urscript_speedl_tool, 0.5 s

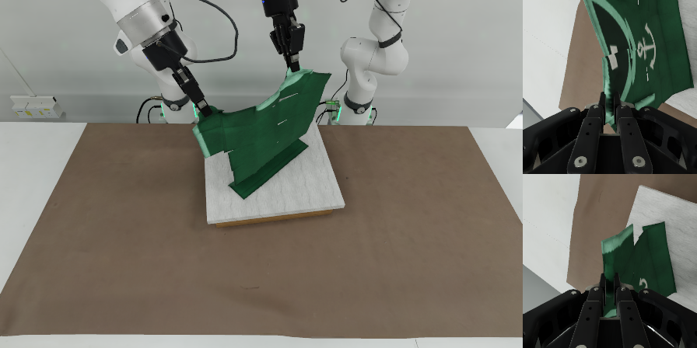R -115 449 499, 48 83 -29, -31 47 82, 12. L 82 420 621, 27 85 -46, -35 53 77, 11. Camera 880, 1 81 59, 100 -2 0

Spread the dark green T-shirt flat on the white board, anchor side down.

speedl(in_tool([-0.022, -0.142, -0.151, 0.80, 0.20, 0.37]), a=5) # right
rq_move(254) # right
speedl(in_tool([0.017, -0.237, -0.080, 0.69, 0.25, 0.48]), a=5) # left
rq_move(255) # left
